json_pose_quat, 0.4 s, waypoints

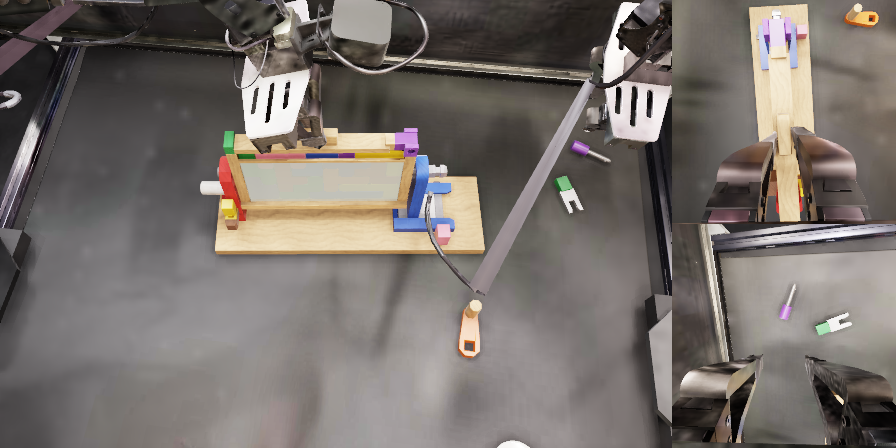R 280 -294 126, 24 -3 -97, -97 2 -24, 37. L 173 21 189, -1 -32 -95, -100 -4 2, 10. Camera -168 -42 699, 42 5 -90, 11 -99 -1
{"right": {"position": [0.280, -0.294, 0.126], "rotation": [0.076, -0.692, 0.712, -0.095], "gripper": 0.037}, "left": {"position": [0.173, 0.021, 0.189], "rotation": [0.118, 0.714, -0.681, 0.109], "gripper": 0.010}}

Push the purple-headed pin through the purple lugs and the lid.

{"right": {"position": [0.298, -0.322, 0.083], "rotation": [0.051, -0.603, 0.796, 0.015], "gripper": 0.036}, "left": {"position": [0.174, 0.026, 0.178], "rotation": [0.109, 0.717, -0.682, 0.094], "gripper": 0.000}}
